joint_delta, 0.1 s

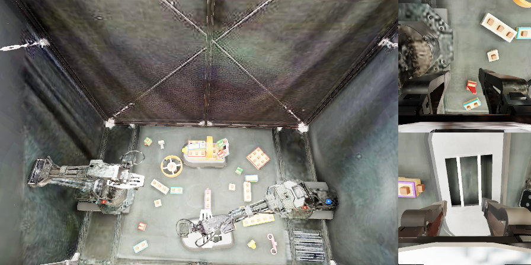R joints 20 28 -14 -1 76 17, -162 -14 103, 0 -1 -100, -100 -5 0, 52. L joints 1 -44 43 0 90 -90, -2 335 199, -1 0 -100, 0 -100 0, 41. Camera -219 19 1228, 44 2 -90, 3 -100 0

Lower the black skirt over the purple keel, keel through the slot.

R511510513503469470501 L500500500500500500501
